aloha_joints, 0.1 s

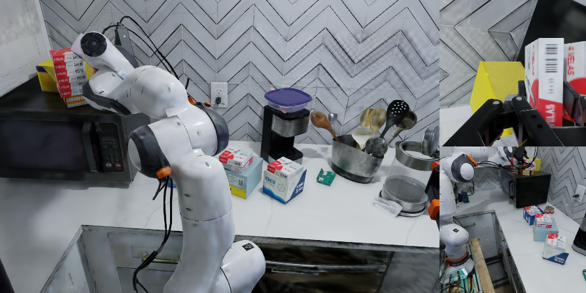R joints 34 10 -5 -85 -36 153 -57, 721 367 450, 88 16 -46, -42 -22 -88, 41. Camera -502 21 835, 86 -5 -51, -5 -100 1
[0.586, 0.180, -0.087, -1.476, -0.622, 2.672, -0.997, 0.47]

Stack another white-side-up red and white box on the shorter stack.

[0.579, 0.082, -0.092, -1.615, -0.643, 2.724, -0.978, 0.79]
